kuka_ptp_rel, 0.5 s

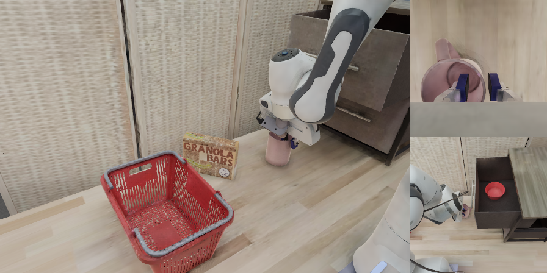R joints 9 10 -24 -152 -43 161 -19, 398 -120 87, 0 -31 -95, -100 0 0, 27. Camera -71 524 544, 71 -48 -51, -55 -83 3

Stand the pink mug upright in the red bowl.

PTP_REL {A1 -15.30, A2 -0.64, A3 15.22, A4 -0.44, A5 40.19, A6 0.19, A7 -38.64}
GRIP(23.7)
